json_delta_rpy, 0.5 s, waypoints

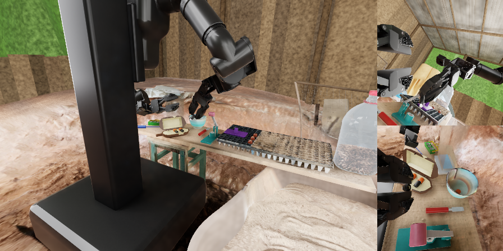R 250 -128 140, 28 51 -81, -2 -84 -53, 16. L 272 5 202, 27 -91 31, -34 -39 -85, 29. Camera -701 -649 447, 82 48 -32, 51 -86 0

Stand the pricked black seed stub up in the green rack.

{"right": {"position": {"x": 27.2, "y": 49.4, "z": 43.3}, "rotation": {"roll": 23.2, "pitch": 17.5, "yaw": 9.2}, "grip": 0.00}, "left": {"position": {"x": 0.1, "y": -0.5, "z": 0.4}, "rotation": {"roll": -0.1, "pitch": -0.1, "yaw": 0.0}, "grip": 0.36}}
